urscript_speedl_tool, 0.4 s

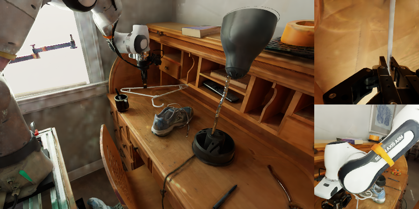R -74 449 939, 3 100 1, 8 0 -100, 6. Camera 547, 0 53 85, 100 0 0

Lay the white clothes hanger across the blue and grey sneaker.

speedl(in_tool([0.000, 0.001, 0.001, 0.01, 0.00, -0.01]), a=5)
rq_move(255)
